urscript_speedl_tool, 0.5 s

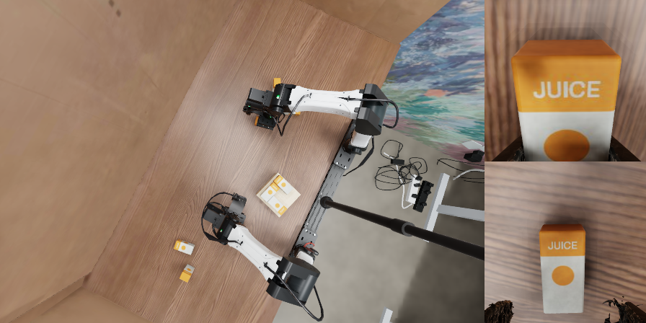R 97 879 240, -10 99 3, 24 0 97, 61. L -42 940 -169, 0 100 0, 93 1 -37, 36. Camera 964, 0 100 7, 100 0 0

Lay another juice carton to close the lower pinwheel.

speedl(in_tool([0.000, 0.000, 0.000, 0.00, 0.00, 0.00]), a=5) # right
rq_move(81) # right
speedl(in_tool([0.045, 0.022, -0.128, 0.08, 0.09, 0.16]), a=5) # left
rq_move(182) # left
